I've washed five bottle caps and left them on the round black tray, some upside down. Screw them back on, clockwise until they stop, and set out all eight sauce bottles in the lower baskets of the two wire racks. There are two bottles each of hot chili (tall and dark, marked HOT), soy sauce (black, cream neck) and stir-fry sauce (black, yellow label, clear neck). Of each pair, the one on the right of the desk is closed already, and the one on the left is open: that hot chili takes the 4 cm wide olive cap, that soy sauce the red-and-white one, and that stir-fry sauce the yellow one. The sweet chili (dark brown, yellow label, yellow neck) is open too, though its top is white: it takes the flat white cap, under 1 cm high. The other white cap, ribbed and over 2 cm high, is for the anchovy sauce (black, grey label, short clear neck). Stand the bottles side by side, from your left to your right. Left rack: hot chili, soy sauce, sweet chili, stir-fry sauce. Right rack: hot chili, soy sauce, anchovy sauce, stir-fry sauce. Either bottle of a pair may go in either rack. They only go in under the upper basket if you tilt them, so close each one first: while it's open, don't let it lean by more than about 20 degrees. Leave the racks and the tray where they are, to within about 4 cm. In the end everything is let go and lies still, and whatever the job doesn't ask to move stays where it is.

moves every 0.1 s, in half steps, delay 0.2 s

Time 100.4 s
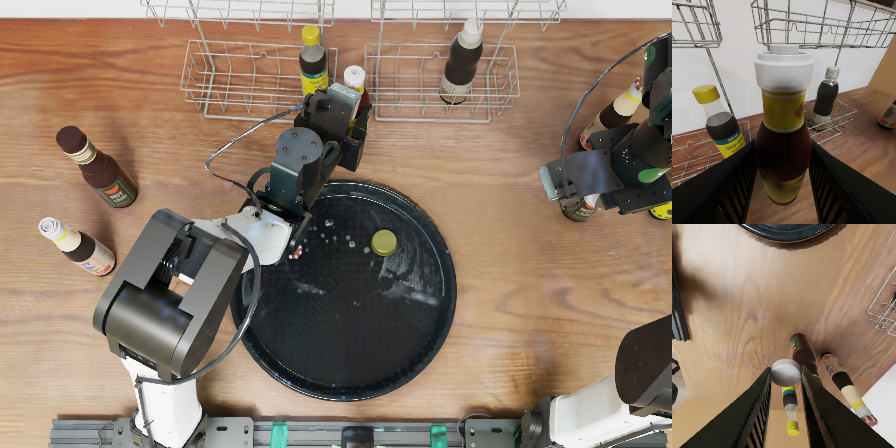C571 R585673321501600502479498598030 L511684368546515588589497454048

L658548457496546498490
L664558436493552498490
L656554412490552498490
L644544398490550498490
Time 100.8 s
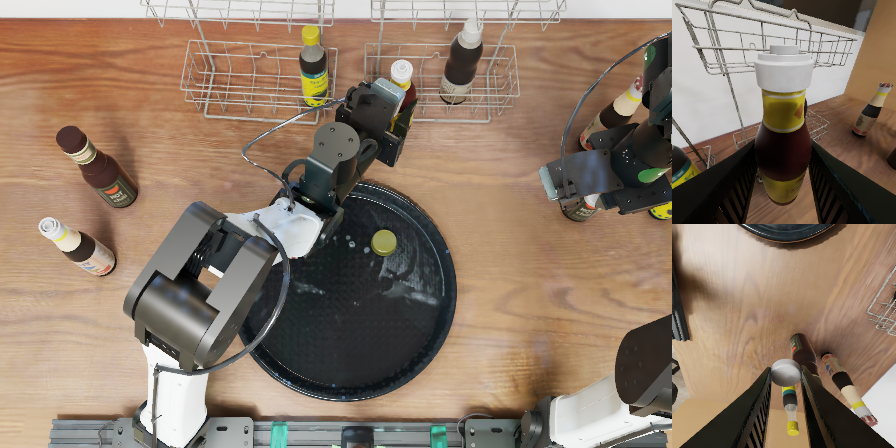C571 R585673321501600502479498598030 L536682362564509576577496436048

L624538376487548497490
L607536362486548499490
L585554351485546507490
L566568343486544511490
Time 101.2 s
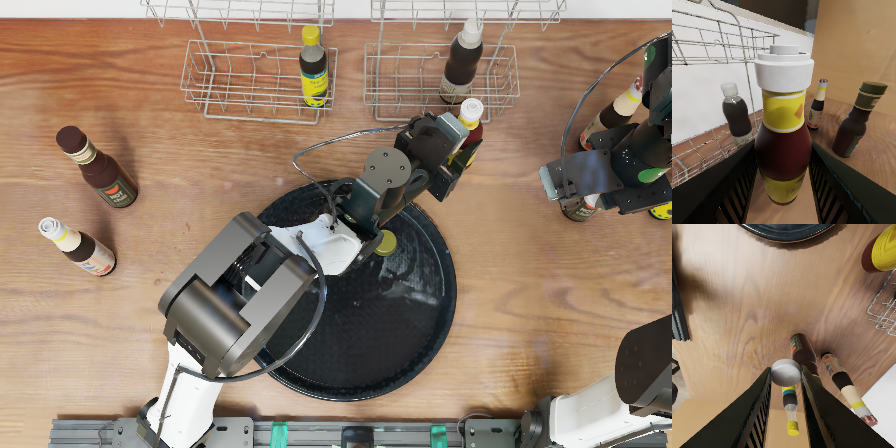C571 R585673321501600502479498598030 L557683343581508559559494420048

L541570356490540516490
L526556373498536517490
L509566410501526514490
L501584438502518512490
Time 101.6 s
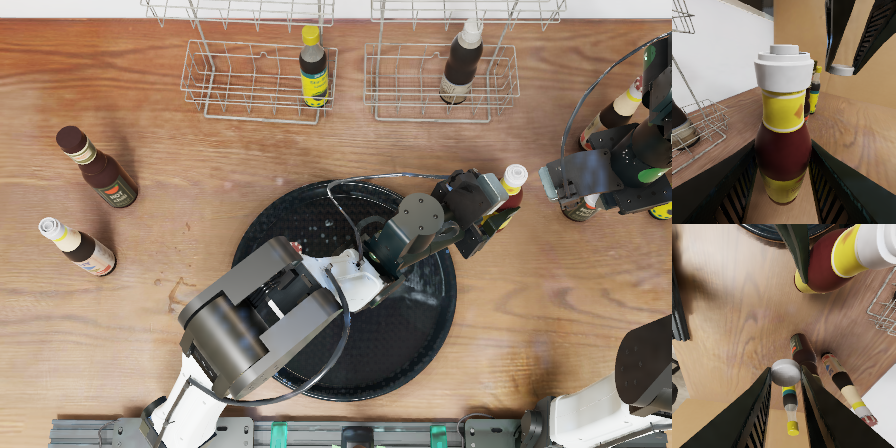C571 R585673321501600502479498598030 L565691323589516543544494411048

L494596464499510511490
L490622472493508516490
L492616478490506516490
L495586481493506511490
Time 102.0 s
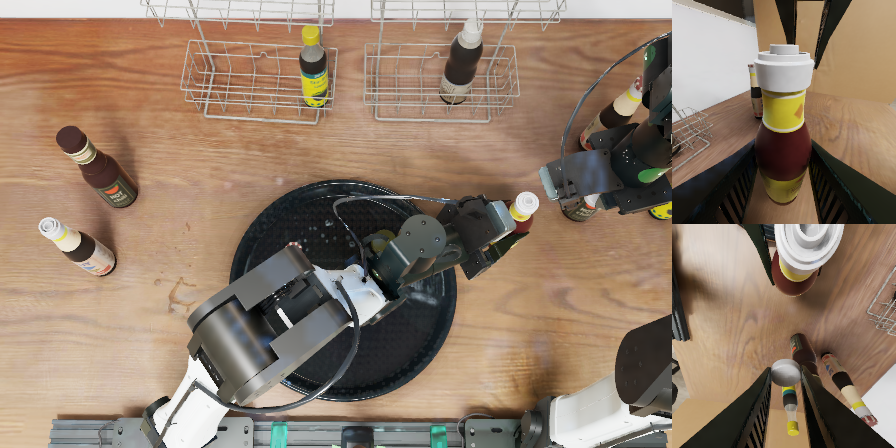C571 R585673321501600502479498598030 L567693319591511540540498408048

L495560481495506509490
L496554480495506509490
L496556480493506511490
L495556481493506511490
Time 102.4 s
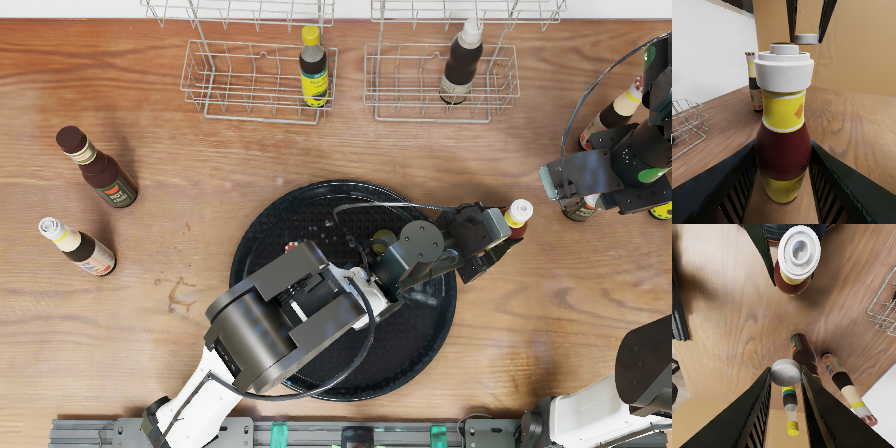C571 R585673321501600502479498598030 L567697319591512540540499408048

L495556481493506511490
L495556481492506509490
L495552481492506509490
L495542484493506508490
L496522488497504505490
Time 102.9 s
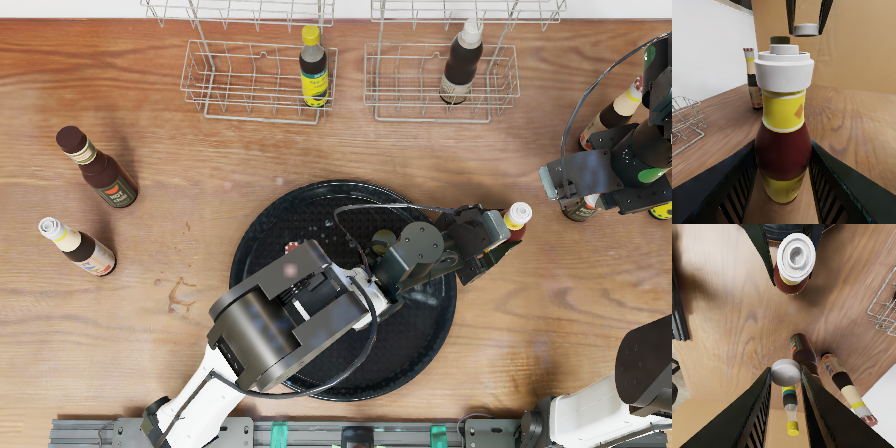C571 R585673321501600502479498598030 L567701318591515538539498408048

L498508494
L497504497
hold
hold
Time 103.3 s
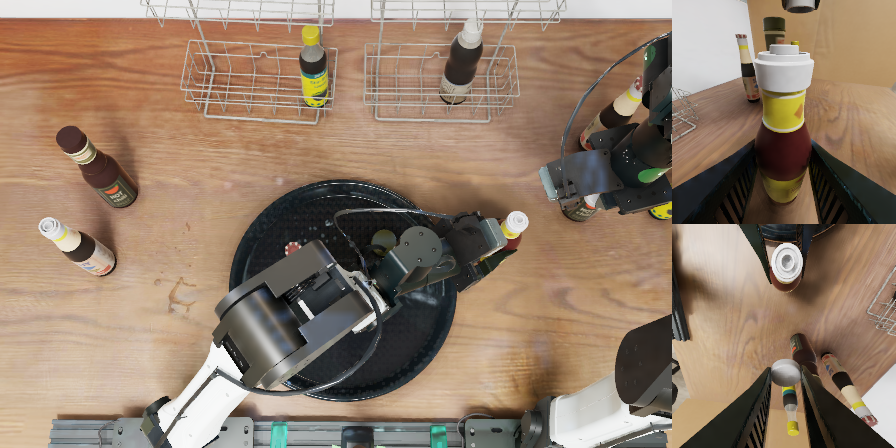C571 R585673321501600502479498598030 L566704316592517536537498407048

hold
R482500497498494501500 L500500500
R465500495498488501500
R433502487500476500500
R406504483500464500500
R397496481503460500500
R402488484508462501500
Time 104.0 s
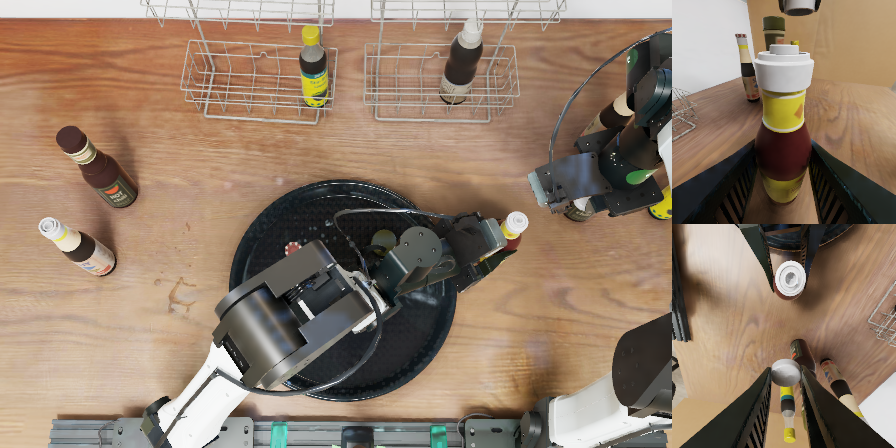C571 R577675319500600498470502595030 L566704316592517536537498407048

R423494488508470501500
R441504491508478501500
R467512494506486501500
R481516495506492501500
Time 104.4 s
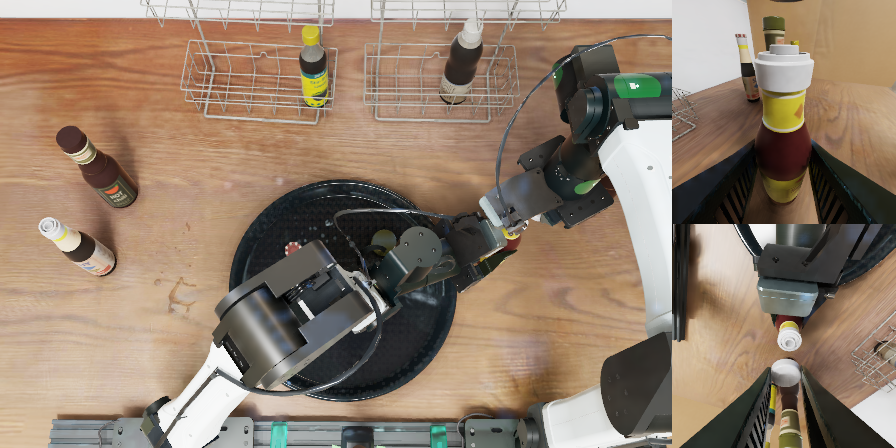C571 R565676317501600498455502589030 L566704316592517536537498407048

R487506497506496501500
R490496498507496502500
R490490498507496502500
R492490499506496501500
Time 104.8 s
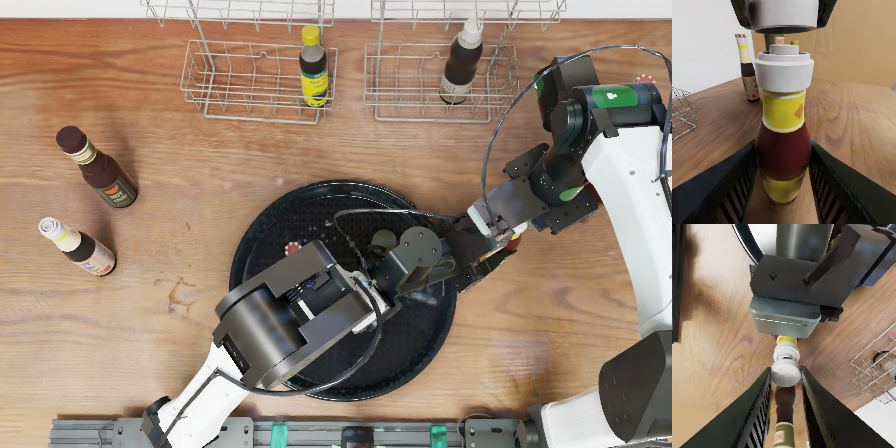C571 R563679316500600498453502588030 L566704316592517536537498407048

R492490499507496499500
R492490499507496499500
R492490499506496501500
R494494499
hold
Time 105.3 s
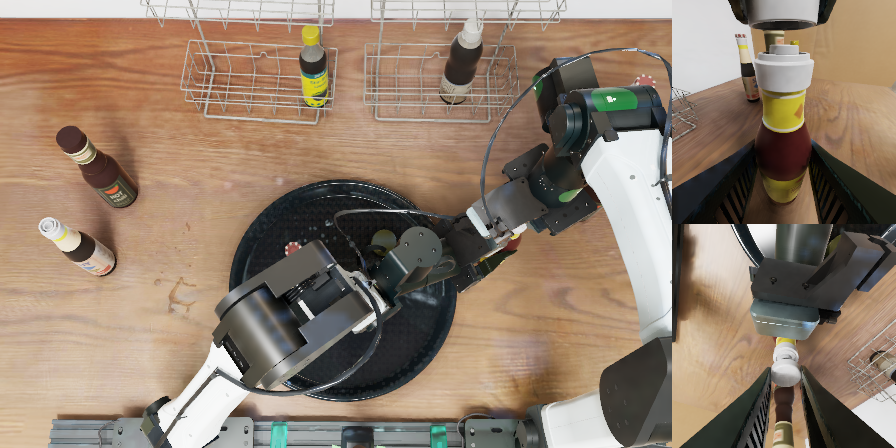C571 R562678316500600500452500588030 L566704316592517536537498407048

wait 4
R497506497
R495512494500498500500
R495518494
R497520497
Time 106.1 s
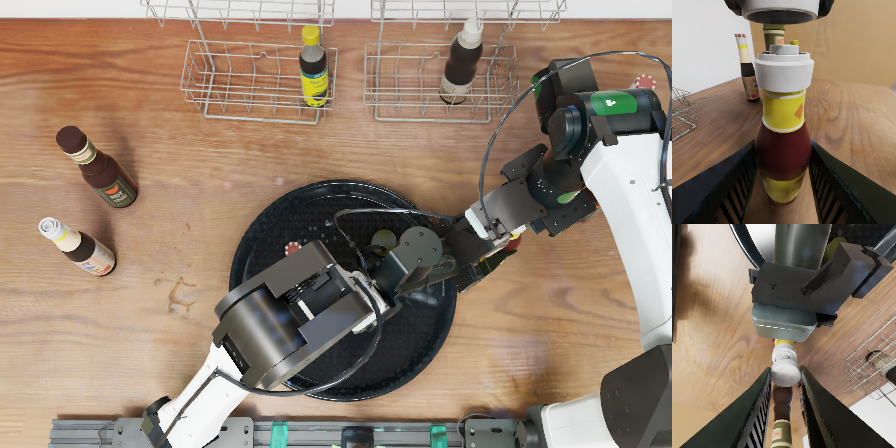C571 R562679316500600501451499587030 L566704316592517536537498407048

R499520498
R499518498
R499514498498532501500
R499514498497564503500
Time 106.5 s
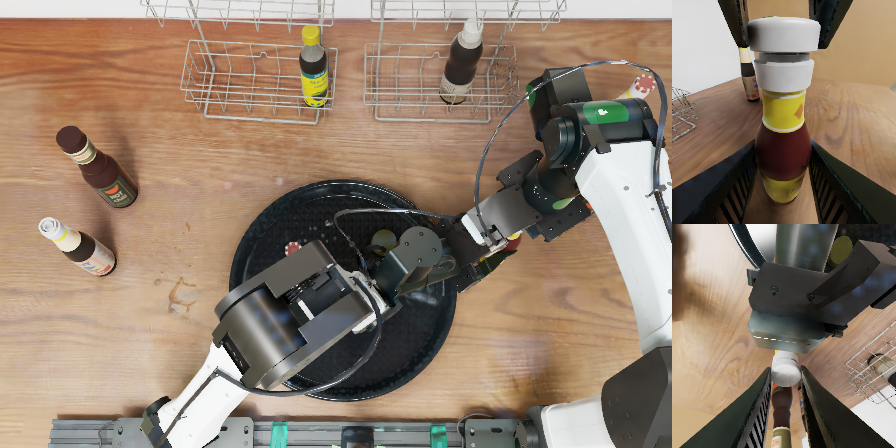C571 R562681315500600503451498587030 L566704316592517536537498407048

R499514498496560501500
R499514498494542502500
R499514498496490501500
R497514500494448499500
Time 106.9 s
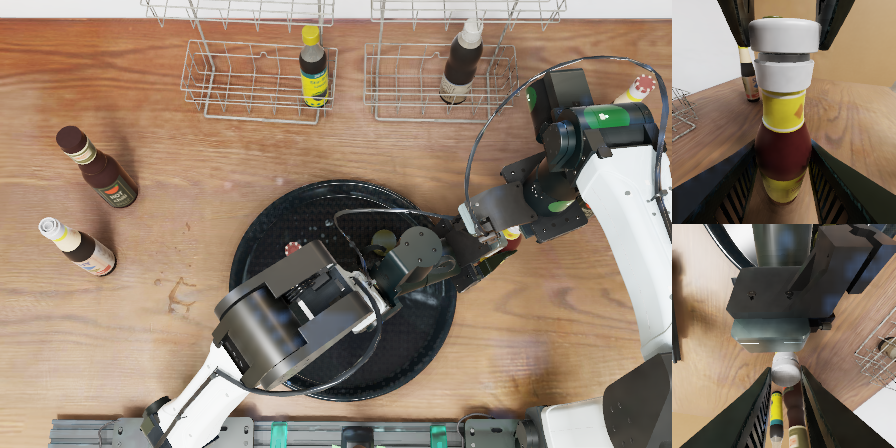C571 R562681316501600503471497596030 L566704316592517536537498407048

R499514498494450499500
R499514498494466499500
R499514498494502499500
R499514498494530502500
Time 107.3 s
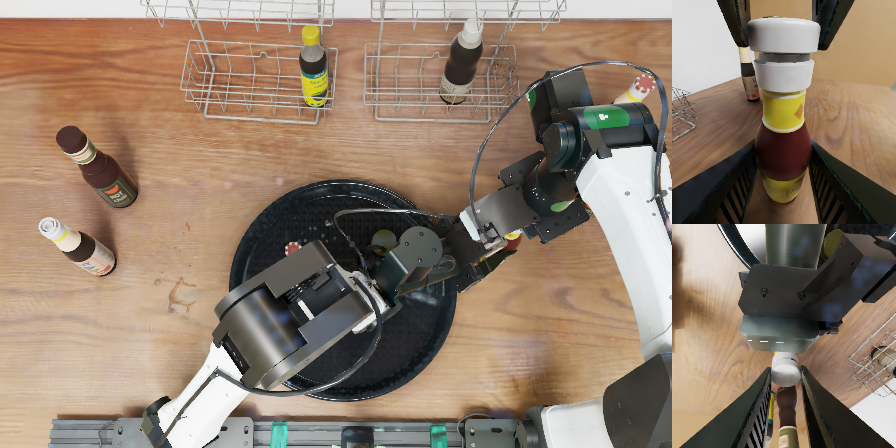C571 R562681316500600504454497589030 L566704316592517536537498407048

R499514498494572502500
R499514498495608504500
R499514498494634505500
R499514498494650505500
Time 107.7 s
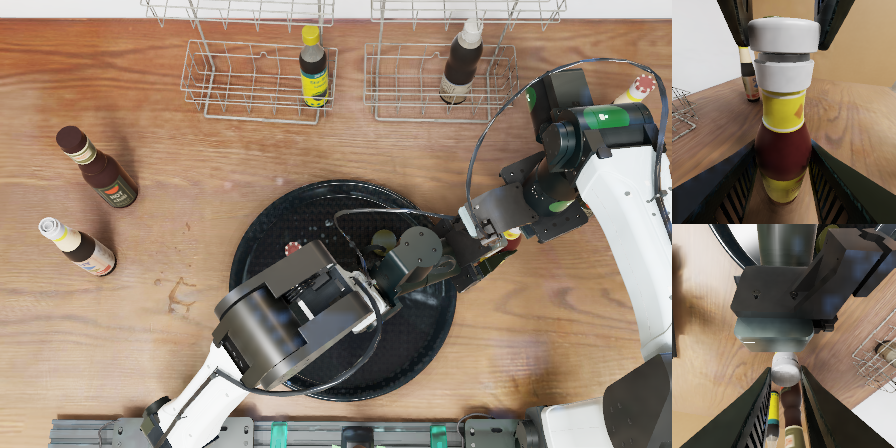C571 R562681316501600503476497597030 L566704316592517536537498407048

R499514498494658505500
R499514498495662507500
R499514498495664507500
R499512498495666507500
